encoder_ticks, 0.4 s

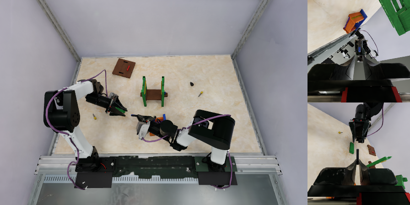R joints 65 107 27 79 4 -40, 217 81 120, 48 88 -2, 69 -37 63, 7. L joints 0 108 67 -74 62 -18, 236 153 141, -19 -89 -41, 64 -43 63, 25. Camera -108 -19 862, 48 3 -88, 0 -100 -3
2793,3261,2356,2946,2096,1590,7,2051,3274,2806,1210,2751,1848,25

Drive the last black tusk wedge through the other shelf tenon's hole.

2794,3259,2355,2957,2105,1581,0,2045,3259,2785,1244,2786,1817,25
